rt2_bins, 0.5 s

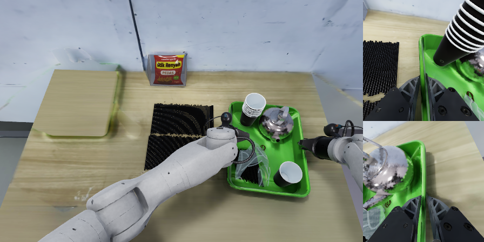R 472 -477 35, 50 21 -84, -9 -95 -29, 13. L 526 -219 35, 61 -27 -74, -16 -96 22, 13. Camera 98 -47 832, 50 1 -87, 3 -100 0

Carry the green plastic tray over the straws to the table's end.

0 128 127 127 129 129 127 165 128 128 129 128 129 128 164
